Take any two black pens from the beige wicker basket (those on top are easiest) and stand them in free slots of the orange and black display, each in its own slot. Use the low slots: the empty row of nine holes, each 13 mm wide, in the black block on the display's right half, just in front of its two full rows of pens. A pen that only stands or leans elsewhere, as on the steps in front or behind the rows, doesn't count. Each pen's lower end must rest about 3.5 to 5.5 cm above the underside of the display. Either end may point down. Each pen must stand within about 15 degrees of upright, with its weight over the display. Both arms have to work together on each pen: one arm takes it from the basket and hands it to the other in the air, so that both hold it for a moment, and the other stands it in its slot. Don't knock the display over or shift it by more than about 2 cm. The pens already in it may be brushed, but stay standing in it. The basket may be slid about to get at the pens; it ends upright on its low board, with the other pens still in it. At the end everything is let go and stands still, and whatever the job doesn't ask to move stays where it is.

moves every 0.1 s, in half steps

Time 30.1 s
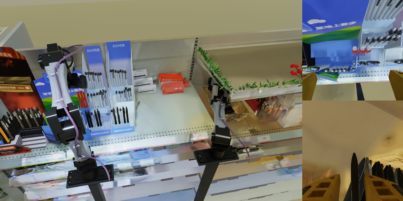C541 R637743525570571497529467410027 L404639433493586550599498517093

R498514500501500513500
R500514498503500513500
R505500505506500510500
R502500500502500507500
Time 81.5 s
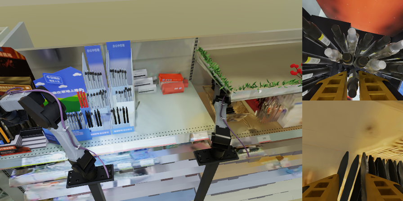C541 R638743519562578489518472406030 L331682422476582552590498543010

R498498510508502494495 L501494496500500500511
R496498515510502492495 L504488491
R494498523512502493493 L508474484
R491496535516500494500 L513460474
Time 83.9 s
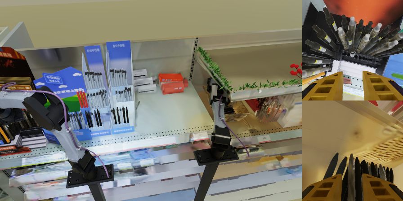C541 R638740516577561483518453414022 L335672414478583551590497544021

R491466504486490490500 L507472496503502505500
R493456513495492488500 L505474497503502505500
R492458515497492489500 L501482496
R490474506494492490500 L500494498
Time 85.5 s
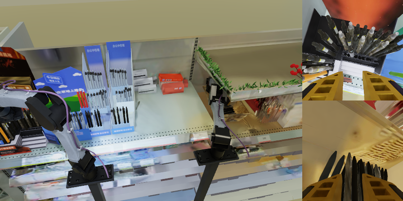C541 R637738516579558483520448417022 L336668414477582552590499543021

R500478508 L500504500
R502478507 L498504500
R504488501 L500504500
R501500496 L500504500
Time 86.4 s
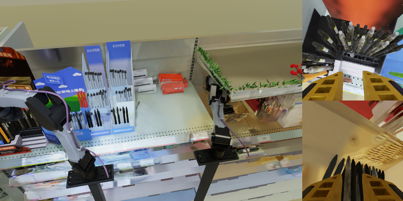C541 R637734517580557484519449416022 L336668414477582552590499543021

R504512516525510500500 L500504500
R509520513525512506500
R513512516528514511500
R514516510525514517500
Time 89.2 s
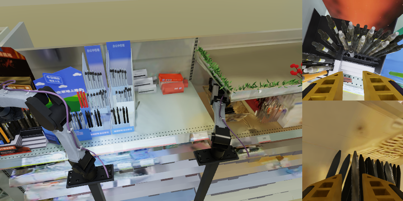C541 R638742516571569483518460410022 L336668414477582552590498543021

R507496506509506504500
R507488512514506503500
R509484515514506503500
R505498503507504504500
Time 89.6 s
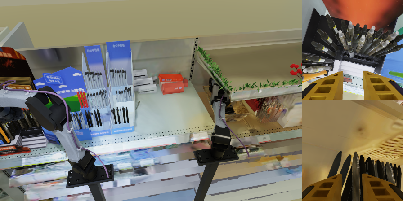C541 R638741517571569484518461409022 L336668414477582552590498543021

R505498503507504504500
R506500501507504504500
R506500501507504504500
R507498504507504504500
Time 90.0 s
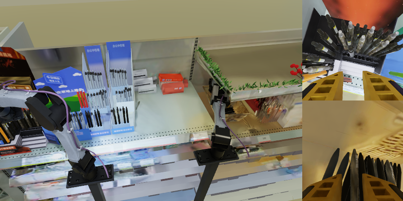C541 R638743515570569483518459410022 L336668414477582552590498543021

R509486513512504503500
R509484515514504503500
R509486513512504503500
R509486513512504503500
R509486513512504503495
R509486513512504503495
R509486513512504503500
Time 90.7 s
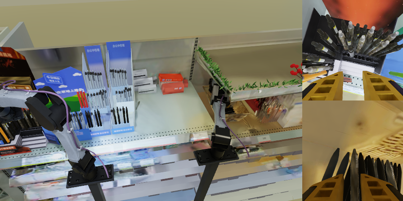C541 R638743515570570483518460410017 L336668414477582552590498543021

R509486513512504503500
R507484514512504501500
R502482517511502499500
R500486516512502503500
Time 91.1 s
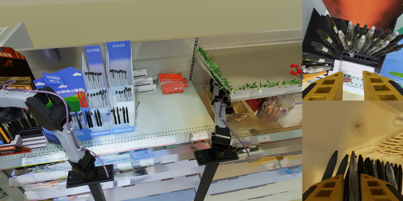C541 R639743515569571483517461409017 L336668414477582552590498543021

R498492514511504507500
R498500510510504511500
R499502506510504511500
R496518491499504510500
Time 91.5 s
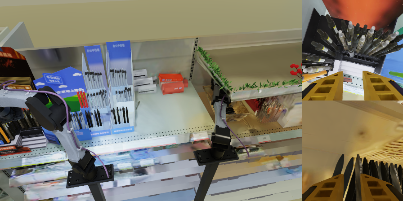C541 R639742518566574486517467407017 L336668414477582552590498543021

R494516490498502508500
R496504499
R494512492
R494510492
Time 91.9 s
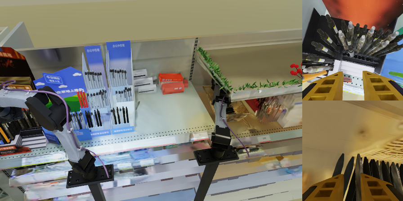C541 R639742518565575486517469407017 L336668414477582552590498543021

R494510490
R496510493
R496510491
R496508493
R496508493
R496508493
R496508493
R496508493
R496508493
R496508493
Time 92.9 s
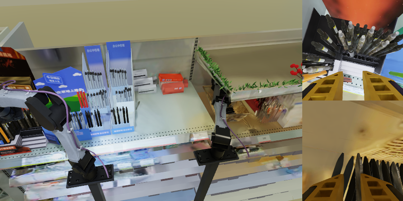C541 R639742518564575486517468407017 L336668414477582552590498543021

R496508493
R497506495
R497502497
R496502499
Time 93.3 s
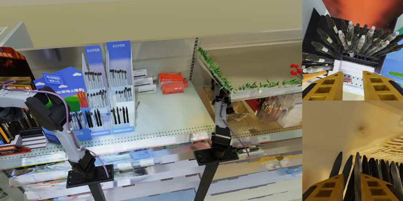C541 R639743517564575485517467407017 L336668414477582552590498543021

R496504499
R498502500
hold
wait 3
R498502500500500500506
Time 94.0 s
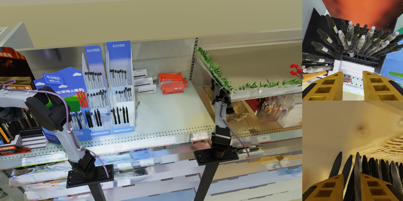C541 R639743517564575485517467407018 L336668414477582552590498543021

R498502500500500500506
hold
hold
hold
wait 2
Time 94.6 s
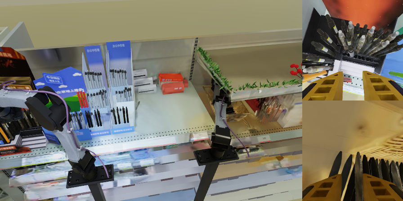C541 R639743517564575485517467407023 L336668414477582552590498543021

hold
R498504500501502502500
R498506501505504505500
R496510501506506508500
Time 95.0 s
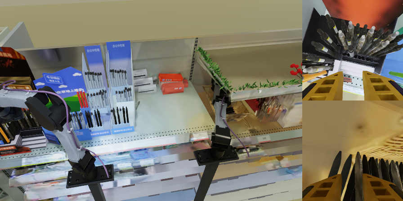C541 R639743517564575485516467407023 L336668414477582552590498543021

R496512501508508510500
R496512501507508512500
R494512500505506512500
R495514497504504509500
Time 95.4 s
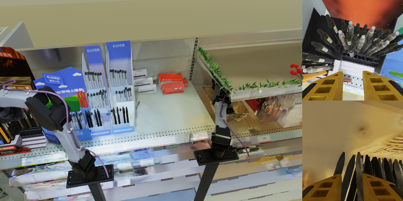C541 R639742518561578487514473405023 L336668414477582552590498543021

R497518489497502505500
R497516489495500505500
R499512496
R499512496
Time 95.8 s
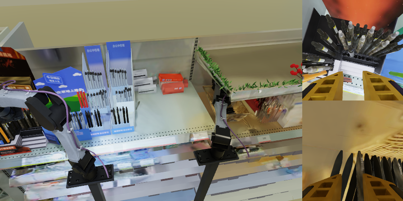C541 R638743517561578486514472405023 L336668414477582552590498543021

R499512496
R499512496
R499514496
R499512496
R499512496
R499512496
R499512496
R499512496
R499512498
R499512498
R500512494
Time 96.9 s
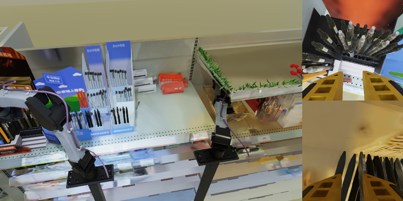C541 R638742518559580488514475404023 L336668414477582552590498543021

R497518487494500499500
R498518485492500498500
R499514489495500497500
R500512494
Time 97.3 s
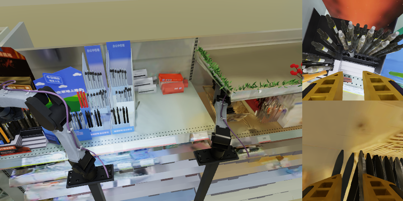C541 R638743517559580487514474405023 L336668414477582552590498543021

R500510494
R500512494
R494504499494498490500
R489496503494496482500
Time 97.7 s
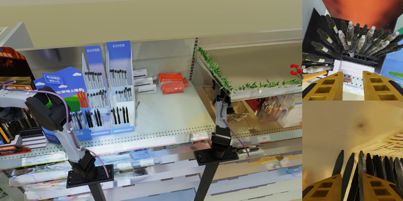C541 R638743518559580487514474404023 L336668414477582552590498543021

R489488503492494475500
R493488496487492470500
R497488495485492469500
R504488491485492471500
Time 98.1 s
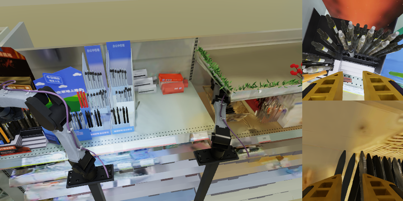C541 R638741518564575487514472405023 L336668414477582552590498543021

R513490491488496481500
R516500487491498487500
R513500491492498490500
R508500492492498490500
R506500493492496490500
R506500493492496490500
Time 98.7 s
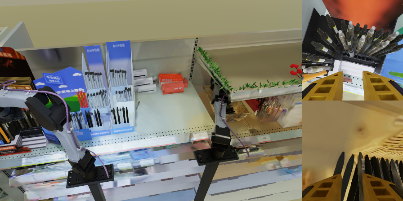C541 R638741518566574486514470406023 L336668414477582552590498543021

R506500493492496490500
R508492500495496488500
R510488502497496489500
R510488502497496489500
R507488504497496489500
R510488502497496489500
R510488502497498489500
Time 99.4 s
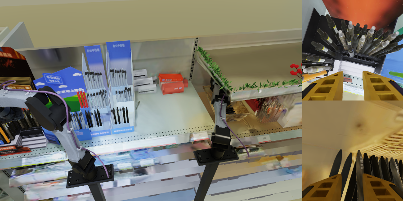C541 R638742517565574485514469406023 L336668414477582552590498543021

R510488502497496489500
R508490502497498489500
R506500493492498490500
R506498493492498490500
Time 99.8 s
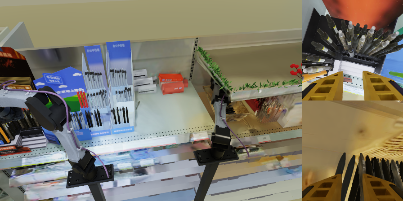C541 R638740519566574488514472405023 L336668414477582552590498543021

R507502489490496491500
R506508485488496491500
R504508485488498491500
R505504489490498491500
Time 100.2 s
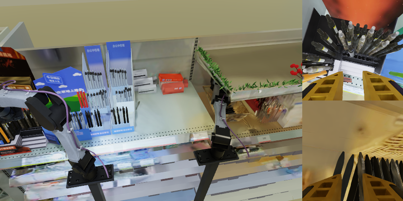C541 R638741518566574487514471405023 L336668414477582552590498543021

R507498496492498490500
R506502491492496490500
R504512483488498491500
R503512480485498492500
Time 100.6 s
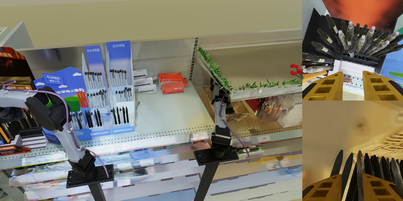C541 R638742517566574485514469406023 L336668414477582552590498543021

R508486500497498489500
R508488500497496489500
R506498491492496490500
R506496493492496490500
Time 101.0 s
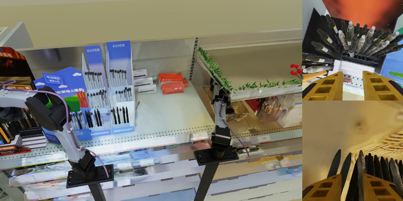C541 R638743516566573484514467407023 L336668414477582552590498543021

R506482508500498492500
R506482508500498492500
R507484506500498492500
R503498495494498492500
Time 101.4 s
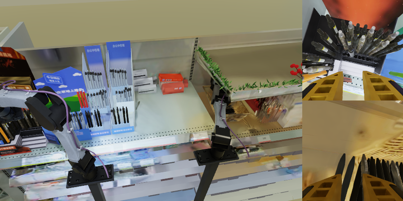C541 R638740519567573487514471405023 L336668414477582552590498543021

R502502490491498494500
R502502490491498494500
R509502488489498493500
R515500483489498493500
R518508480488500497500
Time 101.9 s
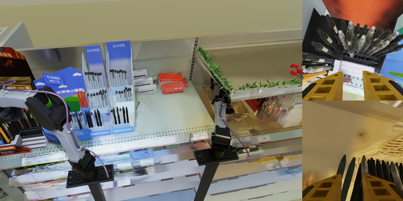C541 R639740519567573488514471405023 L336668414477582552590498543021

R519516476487500501500
R519512482493500504500
R513518481492500506500
R509522482492500508500
